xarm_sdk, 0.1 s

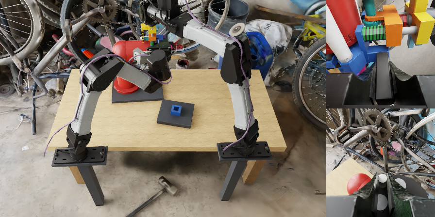R 457 75 831, 80 59 -7, 60 -80 5, 14. L 412 -21 705, 98 13 11, -10 -8 99, 18. Camera -578 26 1402, 66 -3 -75, -4 -100 0
right.set_servo_cartesian([457.4, 75.1, 831.2, 145.5, -85.1, 71.1])
right.set_gripper_position(140)
left.set_servo_cartesian([412.5, -20.7, 704.5, 83.4, -3.9, 98.2])
left.set_gripper_position(179)

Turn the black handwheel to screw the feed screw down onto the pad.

right.set_servo_cartesian([484.8, 52.5, 831.2, 137.9, -83.7, 77.3])
right.set_gripper_position(0)
left.set_servo_cartesian([415.7, -16.1, 693.0, 84.4, -6.1, 101.2])
left.set_gripper_position(0)
